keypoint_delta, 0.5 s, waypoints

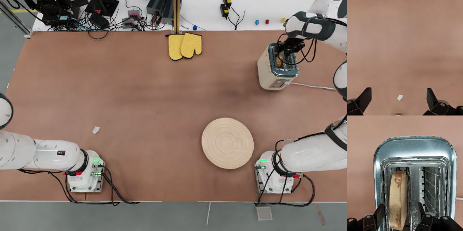R 616 845 679, 0 100 0, 100 0 -6, 59. L -466 517 612, 0 100 1, 100 0 1, 89. Camera 1047, -2 94 34, 100 2 0

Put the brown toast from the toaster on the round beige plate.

R500510499496501500505501500
